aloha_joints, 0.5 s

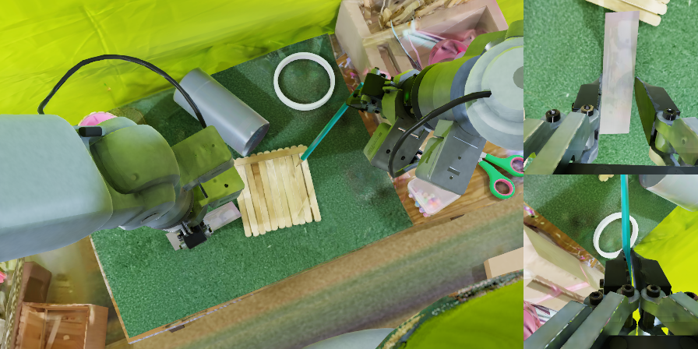R joints 49 20 -97 131 -18 -17 -45, 416 -176 149, 47 22 -86, 51 72 46, 5. L joints 123 75 -61 -110 -95 25 5, 368 51 40, 2 -16 -99, -99 -12 0, 25. Camera 129 59 943, 29 -11 -95, -37 -93 0
[2.145, 1.306, -1.062, -1.914, -1.659, 0.430, 0.091, 0.27, 0.860, 0.355, -1.686, 2.294, -0.320, -0.297, -0.790, 0.06]

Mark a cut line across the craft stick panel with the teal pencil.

[2.221, 1.439, -1.175, -1.786, -1.568, 0.471, 0.192, 0.24, 0.860, 0.353, -1.686, 2.295, -0.320, -0.297, -0.793, 0.00]
